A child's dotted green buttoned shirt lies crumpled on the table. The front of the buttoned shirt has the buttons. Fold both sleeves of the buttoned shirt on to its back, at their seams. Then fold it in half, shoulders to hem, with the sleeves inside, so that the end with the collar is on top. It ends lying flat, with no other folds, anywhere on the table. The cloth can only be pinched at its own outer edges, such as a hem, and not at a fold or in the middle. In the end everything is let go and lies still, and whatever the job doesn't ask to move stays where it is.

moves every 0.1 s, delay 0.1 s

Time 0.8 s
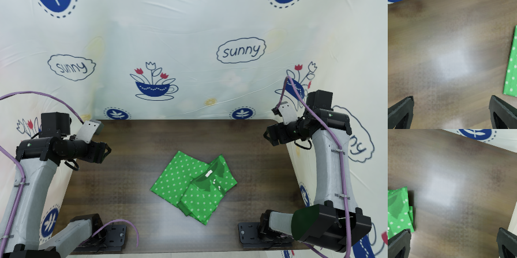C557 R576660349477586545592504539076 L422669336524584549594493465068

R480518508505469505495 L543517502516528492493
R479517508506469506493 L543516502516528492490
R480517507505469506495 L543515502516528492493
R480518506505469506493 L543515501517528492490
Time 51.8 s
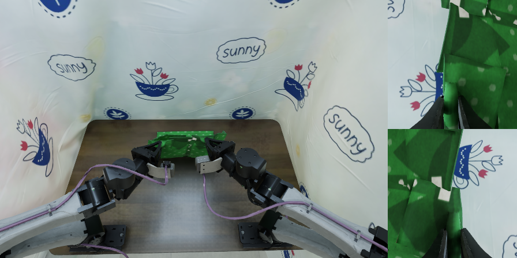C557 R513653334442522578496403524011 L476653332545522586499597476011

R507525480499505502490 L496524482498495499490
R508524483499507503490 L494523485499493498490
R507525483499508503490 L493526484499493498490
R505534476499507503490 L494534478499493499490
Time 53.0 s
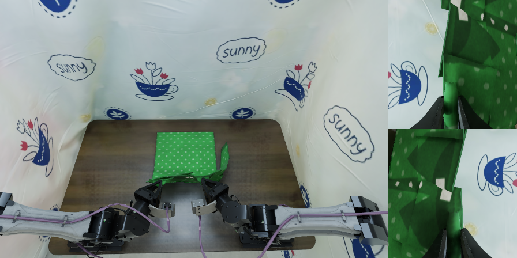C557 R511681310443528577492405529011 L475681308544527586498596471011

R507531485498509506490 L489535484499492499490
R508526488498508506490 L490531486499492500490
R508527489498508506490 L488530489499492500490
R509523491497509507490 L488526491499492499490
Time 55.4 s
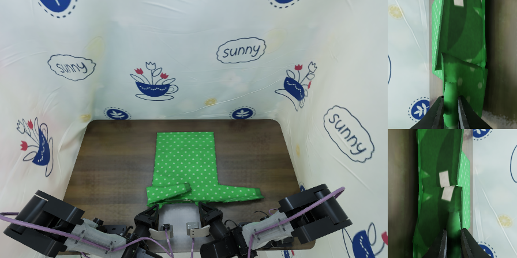C557 R510705296451534580498407538011 L470706295534536587501592461011

R503502501
R502501501
hold
hold
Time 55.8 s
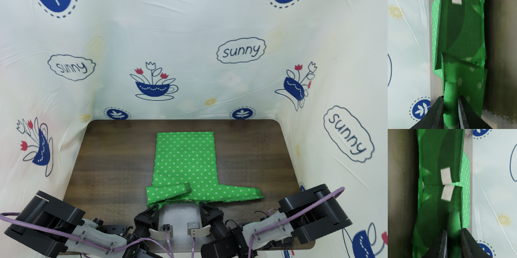C557 R511705296452534581497407537011 L470705295534536587501592461011

hold
hold
hold
hold
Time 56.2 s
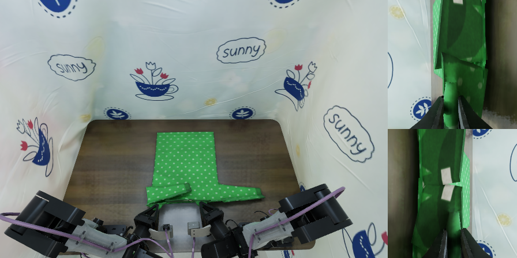C557 R511705297452534581497407537011 L470705295534535587501593462011

hold
R504503498498500499490 L505503495498500499490
R509506495497501499490 L509505490497500499490
R513507494495501499490 L513507487495500498490
R514508494494502500490 L513508487494500498490
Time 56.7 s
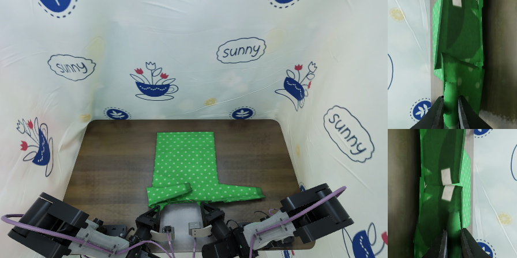C557 R513706296452536580495408538011 L473706293535535587502592462011

R516506497494503500490 L514509489493499498490
R517506498494503500490 L515509489493499499490
R517506500494503499490 L516509490493499499490
R516506500495502499490 L514509492493499500490
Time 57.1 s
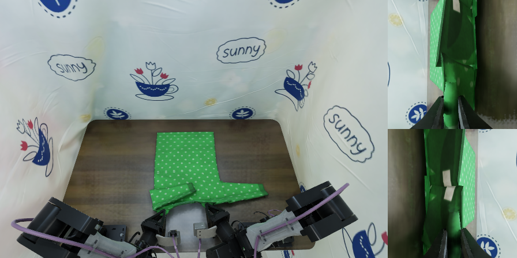C557 R517707295453538580497409541011 L478706290536536586504591460011

R515507501495502498490 L511509494494499500490
R512508500496501497490 L508508495494499500490
R510508500496501497490 L507508495495499500490
R509507499496500498490 L508507495495499500490
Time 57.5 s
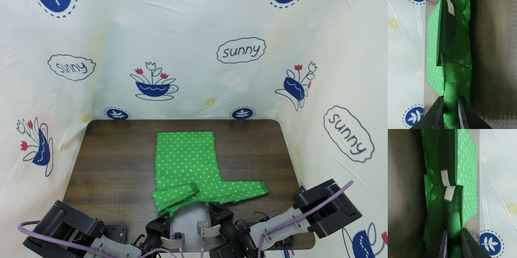C557 R520707296455539580498410544011 L481707288536538585504591458011

R510507499496500498490 L509507495495499500490
R510507499496500498490 L508507495494499499490
R510507499496501498490 L507507496494499500490
R508507499497500498490 L504507498495499500490
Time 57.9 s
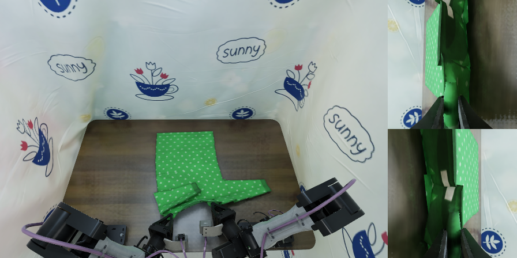C557 R522707296455541580498411545011 L484707287536539585505590457011

R505506499497500498490 L503507499495499500490
R504505499497500498490 L501507499496499500490
R502505498497500498490 L501507499496499500490
R502505498498500498490 L501507500496499501490
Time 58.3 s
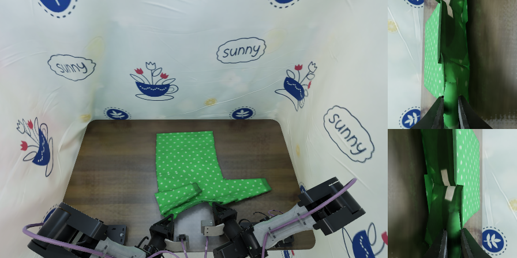C557 R523707296455541579498411545011 L485707286536539585505590456011

R502505498498500498490 L501506500496499500490
R501504498 L501505500496499500490
R500503498 L501503499
L500502499
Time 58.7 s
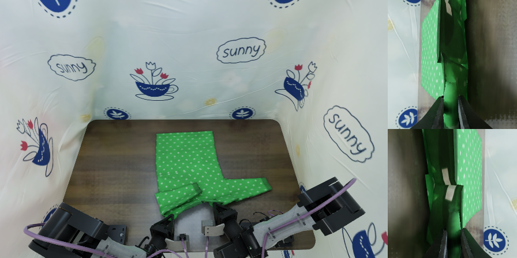C557 R524709296456543579497412547011 L485709286536541584506589454011

hold
R498499499
R498498500
R498498500
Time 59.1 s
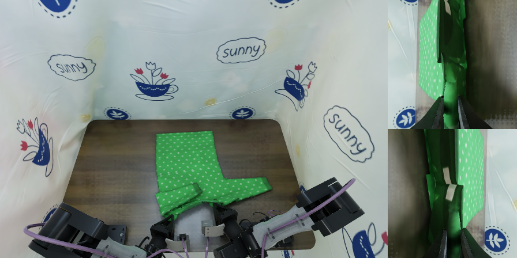C557 R524709296456544579497412547011 L485709286536543583506588453011

R498498500
R498498500
R499498500
hold
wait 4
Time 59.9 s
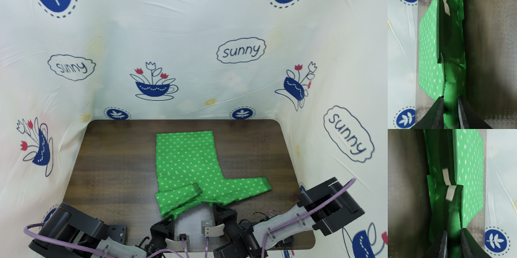C557 R524709296456544578497412547011 L485709286536543583506588453011

R500500500500500500517 L500499501501500500517
R500500500500500500517 L500499501501500500517
R500500500500500500514 L500499501501500500514
hold
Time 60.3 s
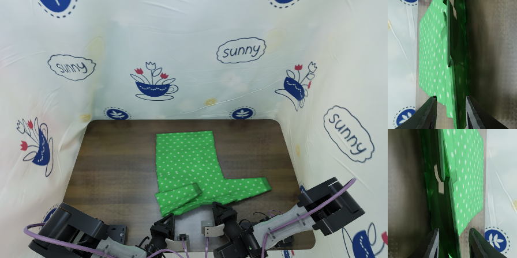C557 R524709296456544579496412547027 L485709286536543583505588453027

hold
hold
R506494488 L495493488
R513487476 L489487475
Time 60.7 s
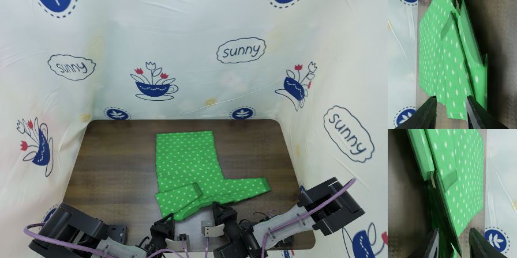C557 R524708295456544578496412547027 L485709286535543584506588453027

R518484472 L486484469
R523474486495511501500 L484476477493499499500
R525466501490519501500 L482469491486496499500
R524464511485524501500 L480468502479495497500
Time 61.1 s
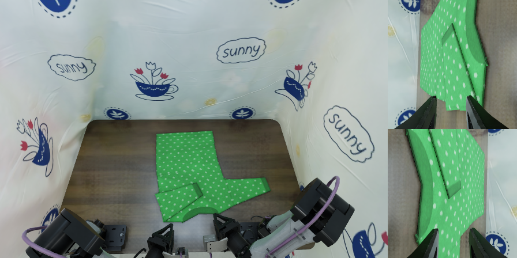C557 R524701284454548575499415553027 L484702276539545581507586449027

R526469516483523499500 L480470506476496496500
R532483526484521496500 L473485516476497498500
R534493531484519495500 L465499525476499501500
R527500522489512494500 L471508518483501504500
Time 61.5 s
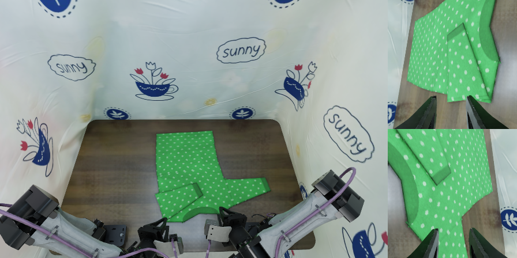C557 R529692290468561573520429568027 L477692282539559571519570431027

R523503519489509494500 L477509515482503501500
R521505518487508493500 L479510515481504500500
R518505517488508494500 L480510514483504499500
R516504516486507497500 L481507515482505498506
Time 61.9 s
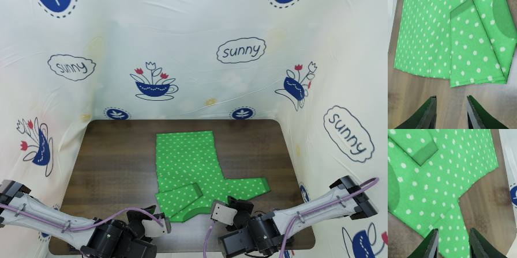C557 R536691297479568570529436571027 L469692290538568563523559423027

R512504515485505498500 L483508514480507498506
R509503513486505499500 L486510511482507498500
R506501513485504501500 L487507509481510496500
R503500513483503502500 L489507507479513495500
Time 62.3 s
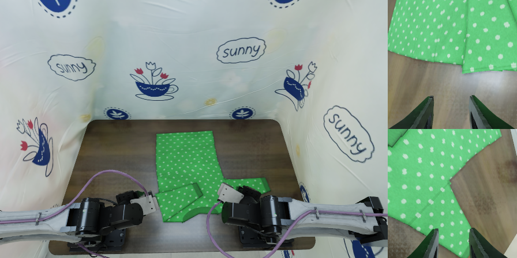C557 R544691305490578562540446575027 L460692300539576552530543415032

R501499513486503503500 L491508506482512495500
R499499514485502504500 L494505504482515493500
R498499515484501505500 L498502503480519490500
R498499515486502505500 L499500504483515490500
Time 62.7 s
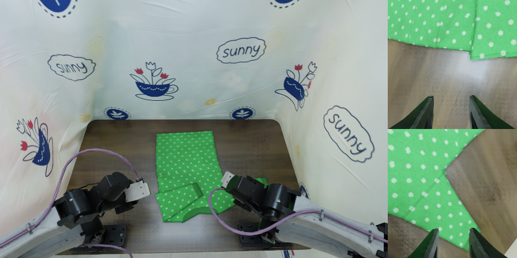C557 R549691311497586550551458575027 L449695308535585540536527411032

R499500514488502507500 L501493508484516487506
R500501513489502509500 L503489510485518484506
R501500512492503509500 L502487513488514485500
R507503510497504512500 L509489505495514487500
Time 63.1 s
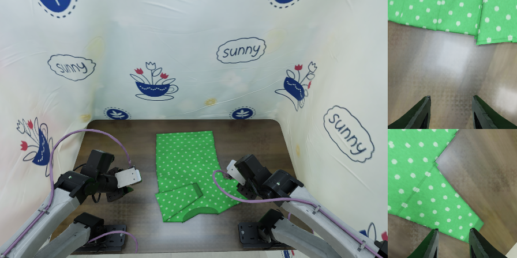C557 R554691316500592540562469572027 L442697315539590521538505408038

R511507507502505515500 L518490494501514488500
R521513505506509517500 L517488494503510489500
R524517501509510518500 L515489496502507491500
R523518500511508519500 L513491497502506492500
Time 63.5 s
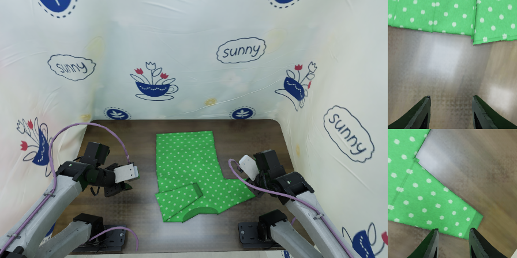C557 R564694317495589545576475559027 L444696314544588516530502405038

R521516502513507520500 L512491498502505493500
R520516505514505520500 L510492499502503494500
R517514507516502520500 L508493500501502495500
R514511508517500518500 L505495501501501497500
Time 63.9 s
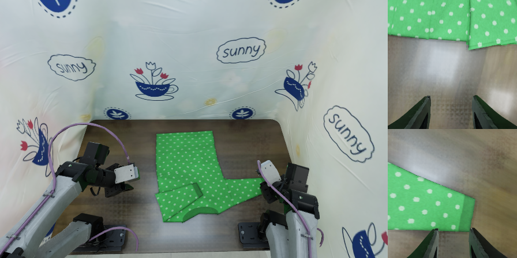C557 R578700315493584554592484536027 L446695313549586515527502404038

R510507510518497516500 L503497501
R505504511517495513500
R498500511515493509500
R499499511514494506500
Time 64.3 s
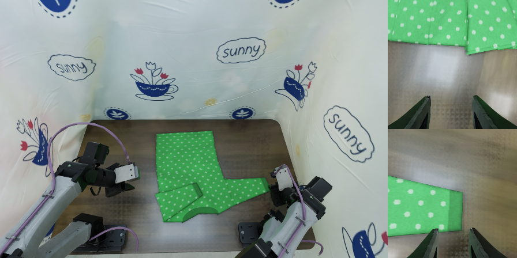C557 R584703315488578562596493528027 L446694313551585515526502404038

R500500509512496506500
R503502507510499507500
R502503506509500507500
R501502506509500506500
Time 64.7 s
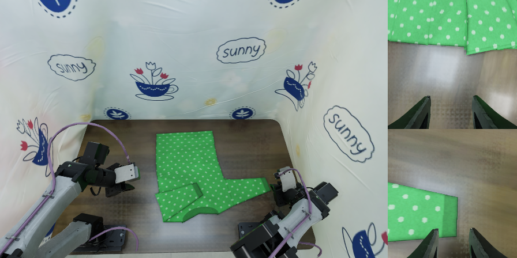C557 R586704316485573566596495527027 L447694313551585515526502404038

R500502505509500506500
R500502505509500506500
R499502505508500506500
R497500505507499505500
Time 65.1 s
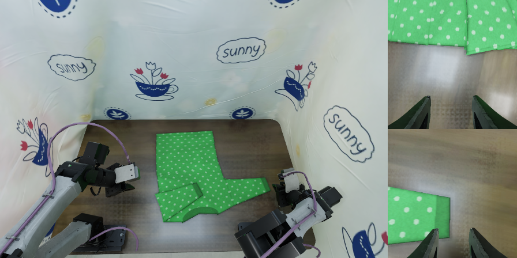C557 R589705316485570570597497524027 L447694313551585515526502404038

R495499505507498504500
R493498504506498504500
R493498504506499504500
R492499504505499504500
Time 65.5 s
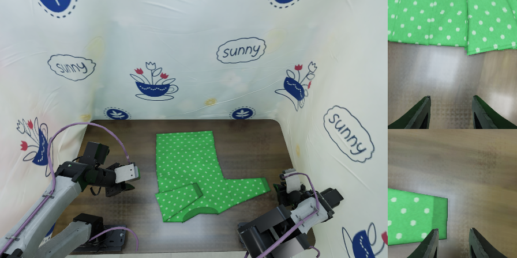C557 R590705316485569571597497524027 L447694313551585515526502404038

R492499504505499504500
R494499503504499504500
R496498502503499503500
R498499501
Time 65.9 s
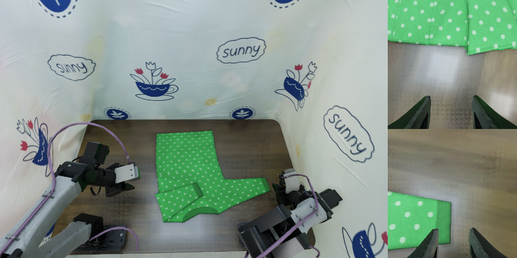C557 R589705317482566573597499525027 L447694313550585516526502404038

hold
hold
hold
hold
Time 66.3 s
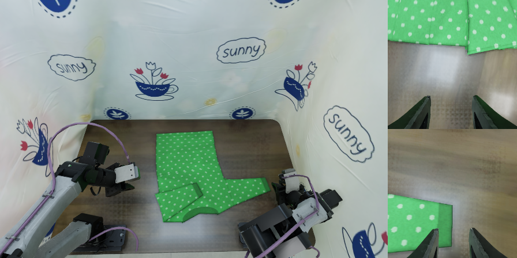C557 R588705317481565574597499525027 L446694314550585516526502404038

R495510507499502500500
R491517514499504500500
R491519516499505500500
R503516515499509498500
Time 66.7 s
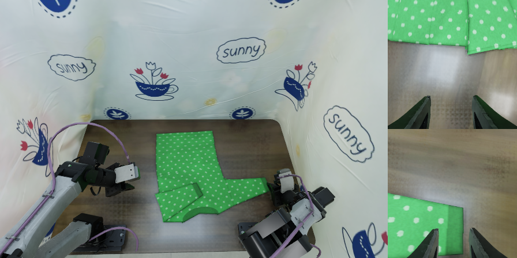C557 R583709319477564573596502528027 L446694314550585516526502404038

R512513513499511497500
R512513511499510497500
R512509509500508497500
R512508507500506497500
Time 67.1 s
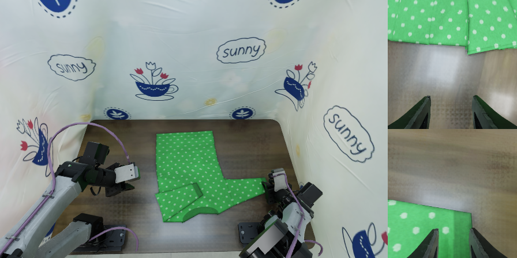C557 R581714322480564574597502524027 L446694314550585516526502404038

R512507506500505497500
R510508504500504496500
R509508504500503496500
R509507504500503495500
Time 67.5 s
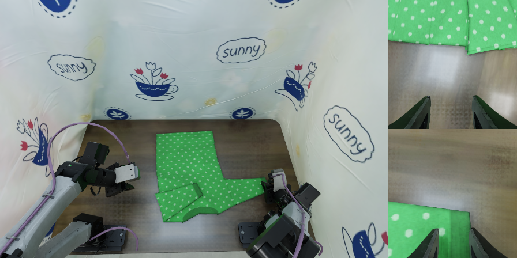C557 R582717322482564574598503521027 L446694314550585516526502404038

R509506504500503496500
R509503504500503496500
R509501503500503496500
R509500503500502496500
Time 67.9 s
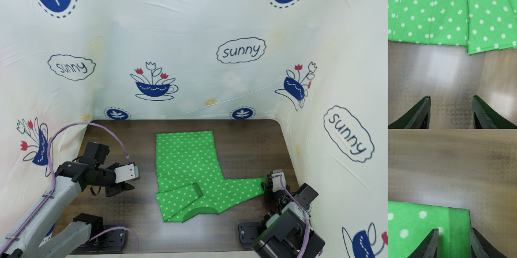C557 R582719322482564574598503521027 L446694314550585516526502404038

R508500502500502497500
R507500502499502497500
R506500502499502497500
R506500502500502497500
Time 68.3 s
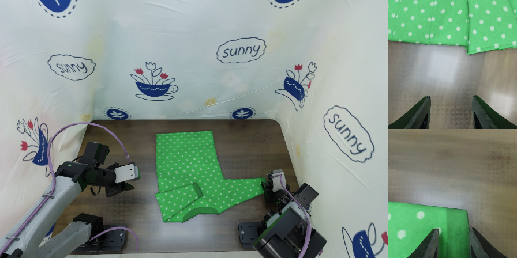C557 R583719323483565574598502521027 L446694314550585516526502404038

R505500501
R503500501
hold
hold
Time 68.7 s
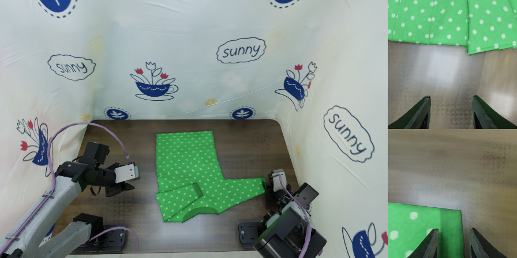C557 R584719323485565575598500520027 L446694314550585516526502404038

hold
R499500500500500500474
R499500500500500500474
R499500499499500500489
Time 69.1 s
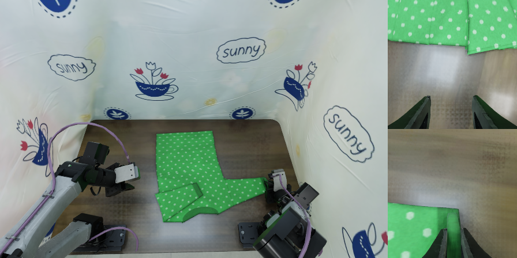C557 R585719323486565575598500519011 L446694314550585516526502404038

R498501499499500501490
R498501499499499501490
hold
hold
hold
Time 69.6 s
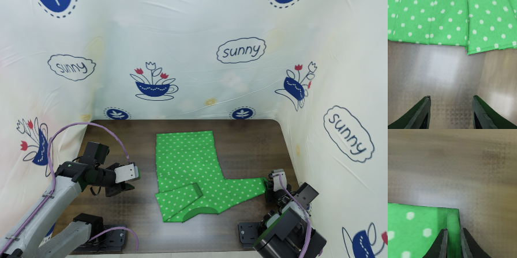C557 R584719323486565574598500519011 L446694314550585516526502404038

hold
hold
R501498501
R501498501
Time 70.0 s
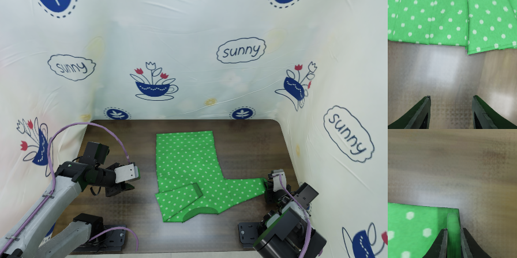C557 R584719323485566574598501519011 L446694314550585516526502404038

R502497502
R502497502
R502497502
R501498501
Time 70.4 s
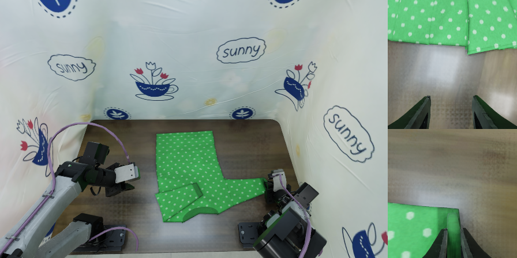C557 R584719323485566574598501519011 L446694314550585516526502404038

hold
hold
R497476500
R495453500501499499490
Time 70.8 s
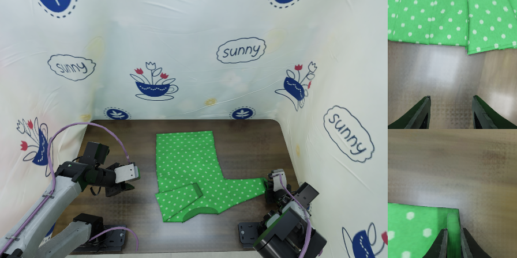C557 R584719323485566574598501520011 L446694314550585516526502404038

R492441499502498495490
R482449492499498496490
R472473484494498495490
R473485482494500491490
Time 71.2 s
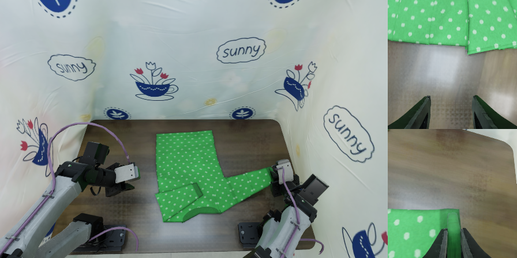C557 R582695325489559580595483526011 L446694314550585516526502404038

R478486484497502485490
R486484486499505481490
R491481489501508479490
R498478491503511477490
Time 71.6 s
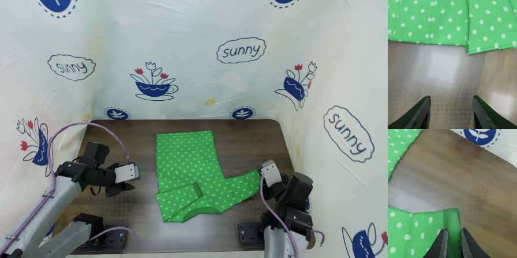C557 R568689321487558580585465540011 L446694314550585516526502404038

R502476493507514476490
R507472496512518475490
R505469499515519475490
R498463501520516475490
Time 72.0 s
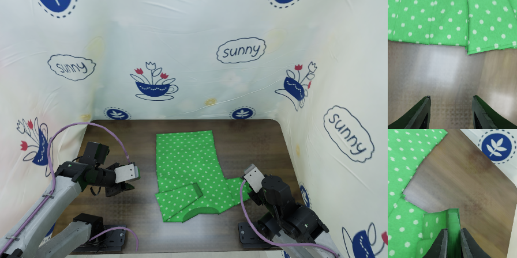C557 R558686317489562578572451549011 L446694314550585516526502404038

R505464505522517482491
R502464507526515488491
R498466506526510491491
R492469503522504494491
